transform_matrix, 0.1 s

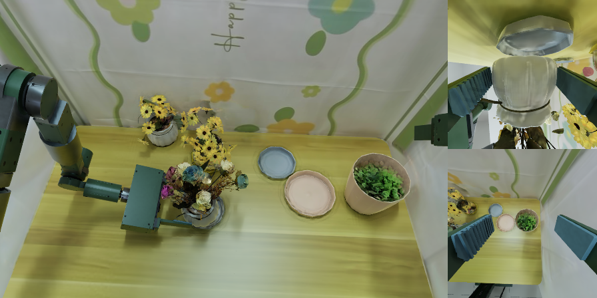R 386 -363 403, 56 2 -83, 4 -100 0, 86. L 375 92 59, -1 -94 -34, 100 -1 3, 84. Camera 64 -17 818, 55 3 -84, 6 -100 0
right matrix: 0.828 0.036 0.559 0.386 0.030 -0.999 0.020 -0.363 0.560 0.000 -0.829 0.403; gripper: 0.086
left matrix: 0.029 1.000 -0.005 0.375 0.342 -0.015 -0.940 0.092 -0.939 0.025 -0.343 0.059; gripper: 0.084

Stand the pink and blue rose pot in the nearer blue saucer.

right matrix: 0.828 0.037 0.559 0.386 0.030 -0.999 0.020 -0.363 0.559 0.000 -0.829 0.403
left matrix: 0.095 0.995 0.017 0.379 0.309 -0.013 -0.951 0.089 -0.946 0.096 -0.309 0.054; gripper: 0.068
